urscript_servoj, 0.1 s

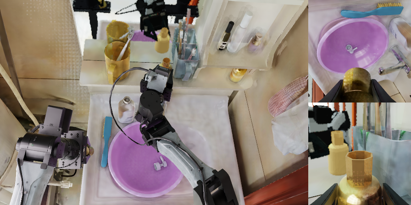R joints 31 111 89 28 53 -6, 531 -83 341, 93 -36 6, -37 -93 3, 47. L joints -9 82 94 -82 16 -99, 280 157 266, 28 -33 -90, 95 0 30, 29. Camera -8 28 1058, 50 -9 -86, -3 -100 9
servoj([0.5475, 1.9432, 1.5561, 0.4862, 0.9193, -0.1085]) # right
rq_move(133) # right
servoj([-0.1584, 1.4342, 1.6465, -1.4333, 0.2868, -1.7289]) # left
rq_move(180) # left

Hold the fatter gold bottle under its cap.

servoj([0.6019, 1.8740, 1.5164, 0.4815, 0.9842, -0.1266]) # right
rq_move(161) # right
rq_move(210) # left
